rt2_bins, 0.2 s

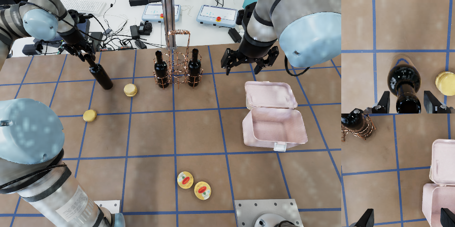R 525 -236 345, 6 -5 -100, -6 -100 5, 88. L 742 399 227, 0 0 -100, 1 -100 0, 49. Camera 183 -16 789, 41 4 -91, -2 -100 -5

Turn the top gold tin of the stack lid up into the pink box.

0 128 128 128 128 128 128 0 128 128 136 128 128 128 1
